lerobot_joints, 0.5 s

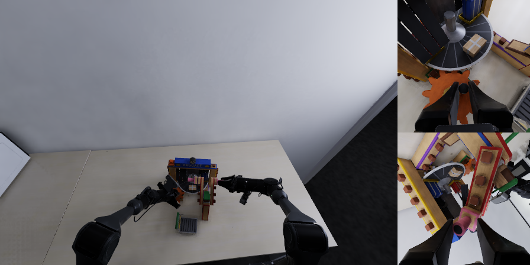R joints -5 97 -54 80 64 94, 353 -140 209, 33 86 -39, -68 50 53, 33. L joints -21 100 -49 -71 20 91, 350 91 98, 42 -49 -76, -76 -65 0, 15. Camera -40 7 971, 69 -4 -72, -3 -100 2
{"right_j1.pos": -5.5, "right_j2.pos": 97.3, "right_j3.pos": -53.7, "right_j4.pos": 79.6, "right_j5.pos": 64.0, "right_j6.pos": 94.1, "right_grip.pos": 33, "left_j1.pos": -21.2, "left_j2.pos": 100.3, "left_j3.pos": -48.5, "left_j4.pos": -70.6, "left_j5.pos": 20.0, "left_j6.pos": 91.0, "left_grip.pos": 15}

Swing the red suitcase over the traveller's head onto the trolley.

{"right_j1.pos": -5.8, "right_j2.pos": 99.0, "right_j3.pos": -54.6, "right_j4.pos": 80.2, "right_j5.pos": 63.7, "right_j6.pos": 98.3, "right_grip.pos": 34, "left_j1.pos": -20.0, "left_j2.pos": 99.0, "left_j3.pos": -45.8, "left_j4.pos": -72.6, "left_j5.pos": 20.4, "left_j6.pos": 94.2, "left_grip.pos": 11}
